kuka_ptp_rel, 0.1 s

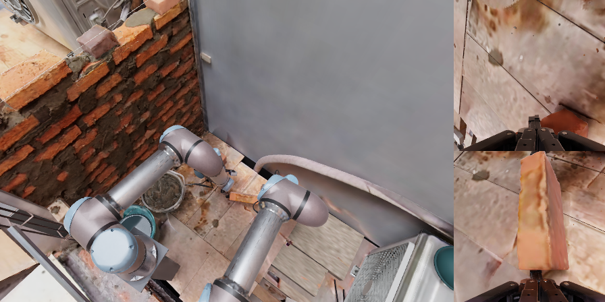R joints 89 6 65 -146 -73 67, 589 -44 84, -23 30 -93, 93 36 -12, 0. L joints 83 9 68 -146 -124 63, 514 157 81, -37 -53 -77, 78 28 -56, 0. Camera 77 -87 1588, 41 24 -88, 50 -87 0

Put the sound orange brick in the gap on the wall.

R: PTP_REL {A1 0.06, A2 0.15, A3 -0.43, A4 0.26, A5 0.03, A6 0.06}
R: GRIP(0.0)
L: PTP_REL {A1 0.22, A2 0.40, A3 -1.33, A4 2.00, A5 -0.33, A6 0.51}
